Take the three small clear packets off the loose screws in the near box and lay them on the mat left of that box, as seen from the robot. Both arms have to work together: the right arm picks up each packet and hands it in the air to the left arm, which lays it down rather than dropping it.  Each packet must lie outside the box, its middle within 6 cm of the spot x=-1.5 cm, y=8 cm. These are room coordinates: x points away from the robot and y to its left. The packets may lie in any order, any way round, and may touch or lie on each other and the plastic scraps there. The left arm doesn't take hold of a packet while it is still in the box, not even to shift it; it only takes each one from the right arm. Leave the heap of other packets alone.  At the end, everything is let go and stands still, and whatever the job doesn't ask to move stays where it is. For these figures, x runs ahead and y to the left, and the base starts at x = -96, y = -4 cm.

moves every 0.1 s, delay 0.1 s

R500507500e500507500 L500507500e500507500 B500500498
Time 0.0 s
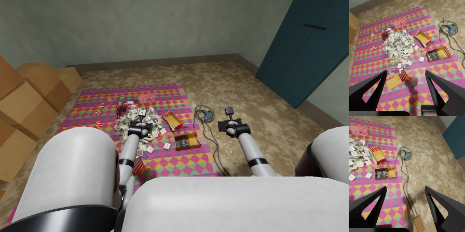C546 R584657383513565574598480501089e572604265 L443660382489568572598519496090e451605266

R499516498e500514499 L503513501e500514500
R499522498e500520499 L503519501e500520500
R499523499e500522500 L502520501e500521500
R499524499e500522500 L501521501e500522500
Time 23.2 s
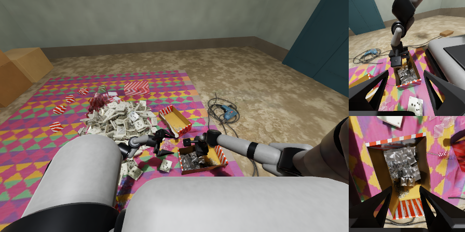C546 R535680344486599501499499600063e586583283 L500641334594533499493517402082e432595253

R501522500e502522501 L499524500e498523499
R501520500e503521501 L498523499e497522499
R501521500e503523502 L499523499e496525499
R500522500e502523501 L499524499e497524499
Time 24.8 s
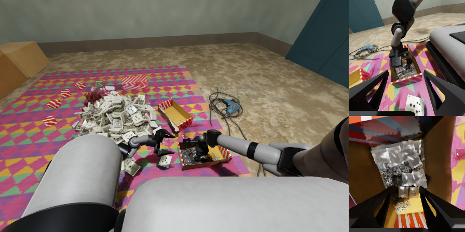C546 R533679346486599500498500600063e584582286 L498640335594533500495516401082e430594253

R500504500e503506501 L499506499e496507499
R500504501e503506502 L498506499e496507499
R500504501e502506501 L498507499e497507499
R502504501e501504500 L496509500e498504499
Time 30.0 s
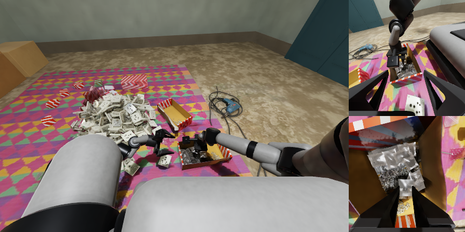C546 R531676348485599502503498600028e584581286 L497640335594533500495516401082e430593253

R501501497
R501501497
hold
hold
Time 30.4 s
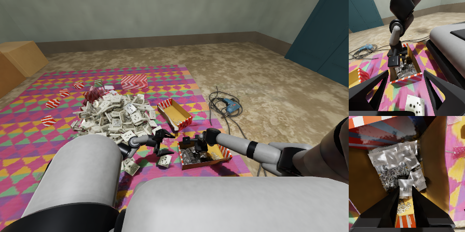C546 R532676347485599501503499600028e584581286 L497640335594533500495516401082e430593253

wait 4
R500496501495504505490 L502501500500500498500
R500490501491509510490 L503501500500500497500
R502486504491511512490 L505501500500500496500
R500486503491510513490 L506499500500500495500
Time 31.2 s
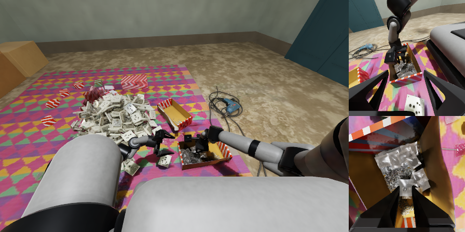C546 R533673347475597493513511599027e585581286 L498641335595531501496516401082e431594253

R497488499490509514490 L507500500500500495500
R497488498490510513490 L507500500500500495500
R496488498490510513490 L507500499500501495500
R495488498490510513490 L506499500500501495500
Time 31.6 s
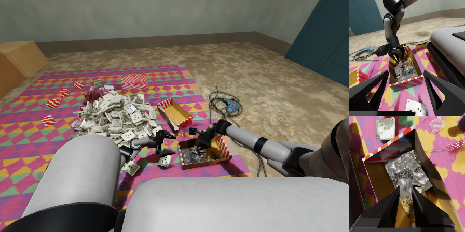C546 R531667347455588484523529593027e588581284 L500641335597526501497515401082e434596254

R495490496490510513490 L506499500500500495500
R496491495490510513490 L506498501501500495500
R495491494489510513490 L507499501501501495500
R494491494489510512490 L507499501500501495500
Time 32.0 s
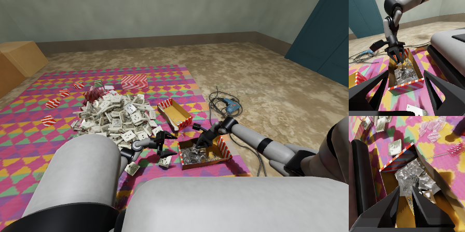C546 R529662345437575480529547583027e589583282 L501642335598520501497515401082e436598255

R493491495490510512490 L507498502500500495500
R492491494490511513490 L506498502501500495500
R492491494490511513490 L506499500501500495500
R492491493489510513490 L506498501501500495500
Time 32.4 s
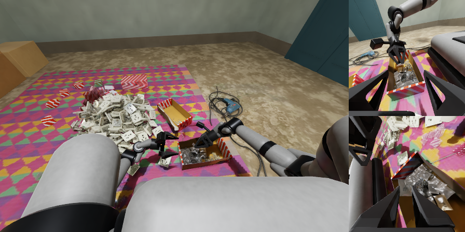C546 R526657343421559481531564570027e589586279 L503642335599515501499516401082e439599256

R492490494489510513490 L506498501500501495500
R492490495490510513490 L506499501500501496500
R492491494490510513490 L506498502501500496500
R491490494490510513490 L506498501501500495500
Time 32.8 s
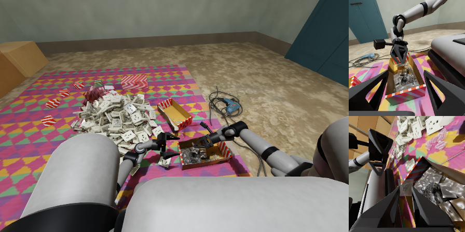C546 R524653341410541485527579555027e589589275 L505642335600509501499516401082e442600257

R491490494490510513490 L506499501500500495500
R490490495490511513490 L506499501501500495500
R491491495490511513490 L506498502501500495500
R491491495490510513490 L506498502501500496500e502499509
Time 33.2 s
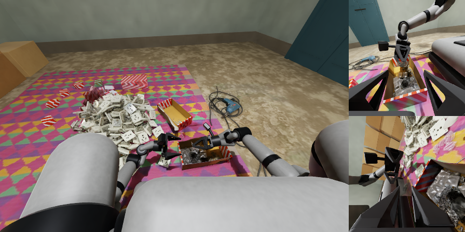C546 R521647339402518496515592537027e587594269 L507642335600502501500515401082e445601258

R491491495490510513490 L505497502501500496500e501498510
R492491496490511512490 L504498503501500496500
R492491495489511512490 L502500504501499496500
R492491495489511513490 L505498503501500495500
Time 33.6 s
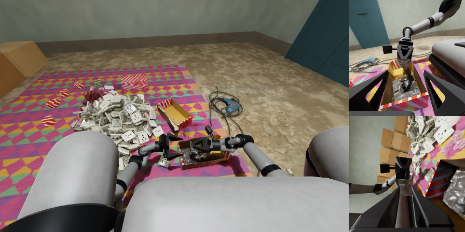C546 R519643337400503507504597523027e584599263 L509643335600498501501515401082e446601260

R494496497494506508490 L511496503501500496500
R496501499498502502490 L514498503e502499508
R499502502 L515498503e500498507
R499501502 L511499502
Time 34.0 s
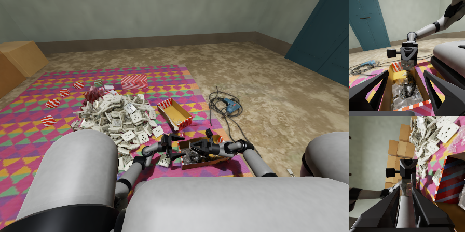C546 R517642336401496513498599516027e582602259 L514642335600494500501515401082e448602262

R500501502 L506499503
R500501502 L507499502
L509499502
L509498501
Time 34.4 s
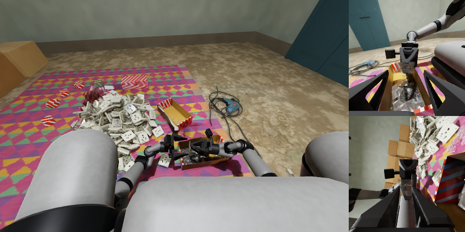C546 R517642336401496513499599516027e581602259 L516643335600495501502516401082e449602263

L508498502
L506499502
L505498502500500500460
L503499501500500500460
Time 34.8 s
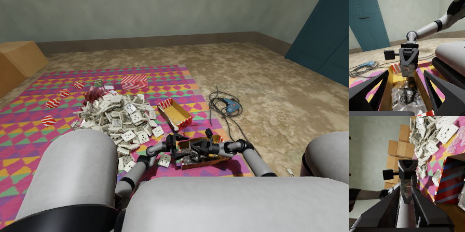C546 R517642336401496513499599517027e581602259 L518642336600495501502516401068e450602263

L501499501500500500465
L501499501500500500486
L501499500501501500492
L501499500500501500493
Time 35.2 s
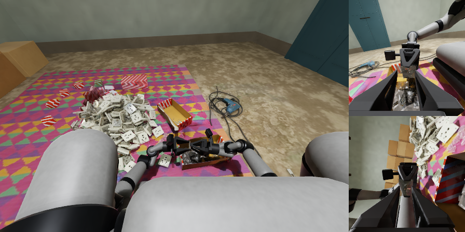C546 R517641336401496513499599516027e581602259 L518642336600495502502516401040e450602263

R500502500501500500504 L501500500500500500493
L501500500500500500494
L501500500500500500504
hold
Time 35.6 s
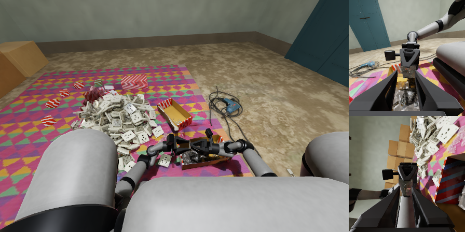C546 R517641336401496513498599517026e581602259 L518642336600495501502516401040e450602263

R500501500500500500490
hold
R500501500500500500504
hold
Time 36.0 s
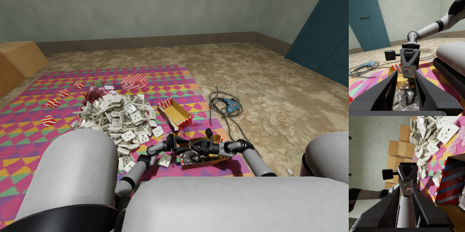C546 R517641336401496513498599517026e581602259 L518642336600495501502516401039e450602263

R501501500500500500522
R501501500500500500522 L500501500
R510502501499501491527 L488503503498497507500
R519504502498501483516 L477506506495493514500
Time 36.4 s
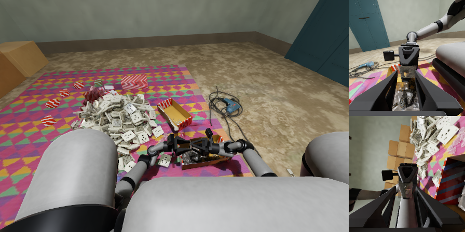C546 R518642337401501514503599517052e582602259 L519641336600497502502515401039e447601262

R521506506498502481509 L472514510494492518500
R518512508497502481500 L474520512493492519500
R516512508497501481500 L479521515493492518500
R515510510498501481500 L481517519494492517500
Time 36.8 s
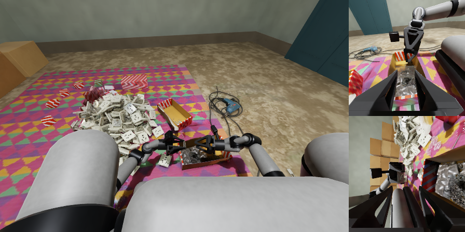C546 R526646340406529516531594513060e582602259 L510647341597523512511506401039e437596260

R516509515499502481500 L481518522494492518500
R516511516498502480500e499497514 L482517522495492518500
R514512515498501480500e500496516 L482517523495492518500
R514511515498501481500 L482517523495492518500
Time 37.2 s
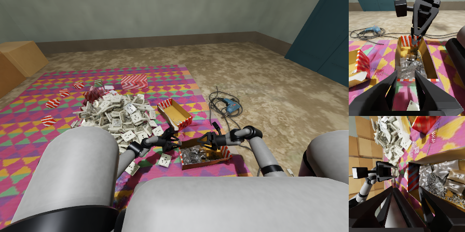C546 R533650347418555518557581511060e580602263 L503655349586548519521500402039e434593263

R515516511497502480500 L483516524495492517500
R511517510497502481500 L484515525495492517500
R510517510497502481500e492499513 L485516525495492517500
R510518508498501481500e492498512 L487517524495492517490
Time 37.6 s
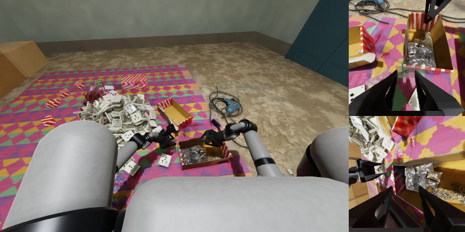C546 R539657351439577518579561505060e575601268 L496663356569570521532497405040e435590269

R507519506498501481500 L489519521495492517490
R507522505498502480500 L492519519495492516504
R503523503497502481500 L496520517495492516500
R503523501497502481500 L497521516495492517500
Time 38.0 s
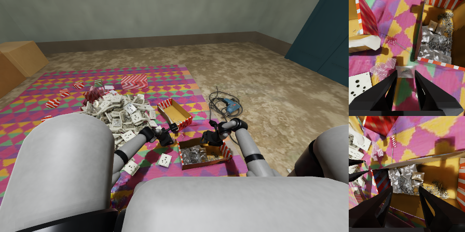C546 R543666353463591517593537502060e570601272 L491673362546586520543498410040e442590277

R504522502498501482500 L503521512498495509500
R502519501499501485500 L506518509500499502490
R503515501499501488500e476504503 L504518505
R499514500499501490500 L501515504501499500504
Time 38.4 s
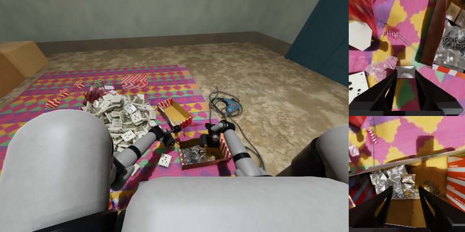C546 R546672355487598517599513500060e562602274 L492682363538591518546498411040e450590283

R496514497498501492500 L503509506
R498514495497501492500 L504508505
R498511497498501493500 L502508503
R497509498499501494500 L501507503500500499490
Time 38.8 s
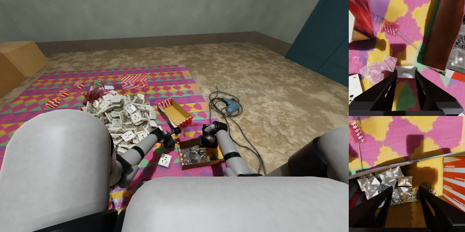C546 R545677354498599515600503499060e555602276 L493685364538591519547499412040e454591284

R499509498499500497500 L501506504
R500510497 L501506504501500500504
R501509497e491501499 L502504504
R501505499e491502499 L502501503
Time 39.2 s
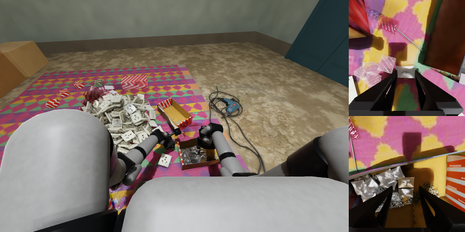C546 R546680354502599515600498499060e552602276 L494688364538591518546499411040e456591285

R496503498 L499500504
R496502497 L498500504501499500490
R497502497 L499500504
R498502497 L499499503501500500504
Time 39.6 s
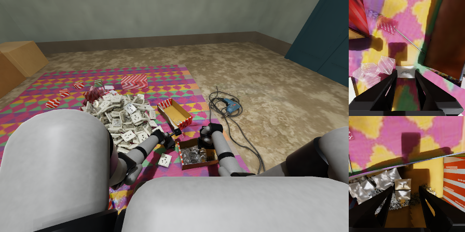C546 R546680354502599515600498498060e551602276 L494688364538591519547499412040e456591285

R497502497 L499499503
R497502497 L499500503
R498501498 L499500502
L500500501500500500490
